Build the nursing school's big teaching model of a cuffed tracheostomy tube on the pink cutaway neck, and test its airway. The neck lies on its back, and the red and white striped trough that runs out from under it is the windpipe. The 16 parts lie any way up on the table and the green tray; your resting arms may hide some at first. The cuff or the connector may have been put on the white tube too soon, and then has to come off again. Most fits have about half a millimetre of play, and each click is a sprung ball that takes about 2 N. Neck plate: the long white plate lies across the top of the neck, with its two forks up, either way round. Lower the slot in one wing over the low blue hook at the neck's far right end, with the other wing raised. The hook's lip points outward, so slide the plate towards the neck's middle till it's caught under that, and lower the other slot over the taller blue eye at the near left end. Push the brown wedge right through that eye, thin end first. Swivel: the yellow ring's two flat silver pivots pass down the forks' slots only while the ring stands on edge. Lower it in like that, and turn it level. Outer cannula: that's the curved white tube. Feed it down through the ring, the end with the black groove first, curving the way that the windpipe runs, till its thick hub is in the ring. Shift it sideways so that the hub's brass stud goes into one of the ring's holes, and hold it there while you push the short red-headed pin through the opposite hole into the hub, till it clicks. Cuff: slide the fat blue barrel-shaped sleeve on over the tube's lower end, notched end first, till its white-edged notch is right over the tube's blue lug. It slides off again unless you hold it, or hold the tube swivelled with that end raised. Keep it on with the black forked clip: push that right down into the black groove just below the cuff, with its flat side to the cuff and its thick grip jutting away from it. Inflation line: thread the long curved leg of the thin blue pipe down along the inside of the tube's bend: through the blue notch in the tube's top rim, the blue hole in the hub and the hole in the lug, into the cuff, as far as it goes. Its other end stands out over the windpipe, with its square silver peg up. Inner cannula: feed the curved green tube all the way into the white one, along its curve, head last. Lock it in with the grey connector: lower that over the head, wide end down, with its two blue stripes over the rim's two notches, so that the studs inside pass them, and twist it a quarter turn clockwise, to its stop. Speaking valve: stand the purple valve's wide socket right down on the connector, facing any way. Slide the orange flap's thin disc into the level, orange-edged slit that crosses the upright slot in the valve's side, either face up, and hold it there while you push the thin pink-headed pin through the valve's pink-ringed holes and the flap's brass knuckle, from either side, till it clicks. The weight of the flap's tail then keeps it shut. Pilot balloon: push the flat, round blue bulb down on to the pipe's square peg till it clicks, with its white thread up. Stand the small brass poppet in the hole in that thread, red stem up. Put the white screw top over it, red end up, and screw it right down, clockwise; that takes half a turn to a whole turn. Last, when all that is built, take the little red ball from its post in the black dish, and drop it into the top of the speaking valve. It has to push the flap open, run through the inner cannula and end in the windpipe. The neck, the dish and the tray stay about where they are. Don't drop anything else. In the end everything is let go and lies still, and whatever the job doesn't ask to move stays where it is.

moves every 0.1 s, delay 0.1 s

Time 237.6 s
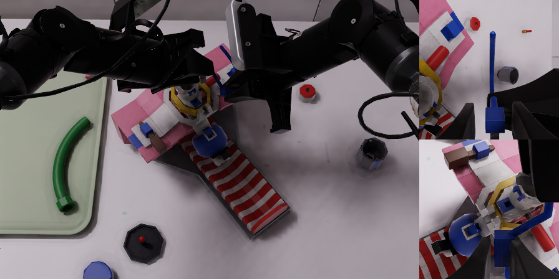C565 R505671350433574505486480597012 L493661351572564528567426498025

hold
hold
L500500500500500500481
L500500500500500500481
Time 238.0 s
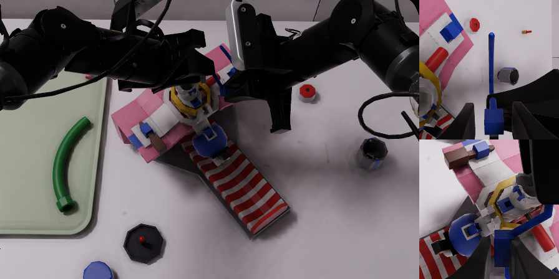C565 R505671350433574505486480597012 L493661351572564528567426498019

L500500499500500500492
L500500500500500500495
L500500500500500500495
L500500500500500500495
